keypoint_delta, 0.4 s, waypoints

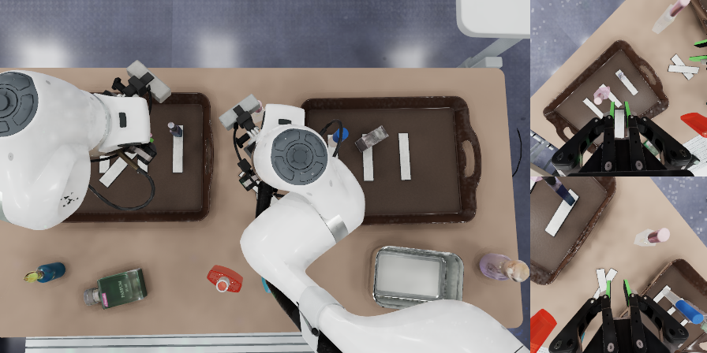R 18 785 109, -14 98 15, 77 1 63, 31. L -218 719 145, 10 99 12, 77 0 -64, 23. Camera 854, 3 99 10, 100 -3 0

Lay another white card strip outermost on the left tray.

R447524497507503479506502494 L438499517479501522508501486
